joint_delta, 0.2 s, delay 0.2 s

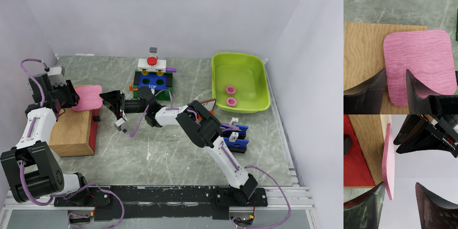R joints 49 143 93 51 -46 -90, 358 249 151, -8 100 2, -2 -2 100, 46. L joints 18 76 50 -12 18 2, 365 371 155, 80 -5 -59, 6 -98 17, 31. Camera -178 0 946, 51 -3 -86, -1 -100 4

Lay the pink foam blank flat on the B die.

R514538555463496503501 L518435508513504517499
